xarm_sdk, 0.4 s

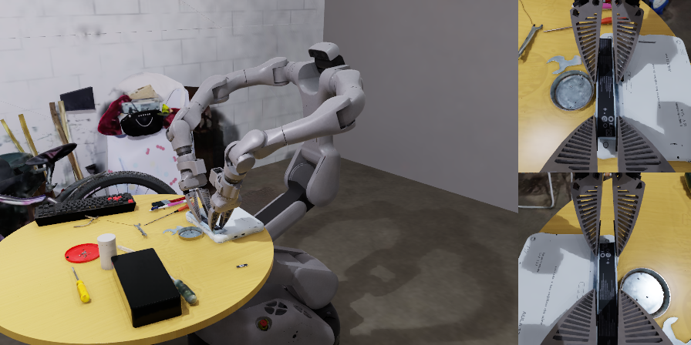R 305 80 48, -5 50 -86, 100 9 0, 32. L 296 167 50, 4 -46 -89, -100 -9 0, 31. Base. Camera 959 1580 816, -48 -81 -34, -86 51 0
right.set_servo_cartesian([304.8, 80.3, 48.4, -179.8, -30.3, 95.1])
right.set_gripper_position(224)
left.set_servo_cartesian([296.3, 167.4, 50.2, -180.0, -27.2, -85.1])
left.set_gripper_position(217)
base.move(0.0, 0.0, 0.0)

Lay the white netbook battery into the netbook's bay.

right.set_servo_cartesian([305.4, 80.3, 47.8, -179.8, -30.3, 95.1])
right.set_gripper_position(356)
left.set_servo_cartesian([296.0, 167.6, 49.4, -179.9, -27.2, -85.2])
left.set_gripper_position(353)
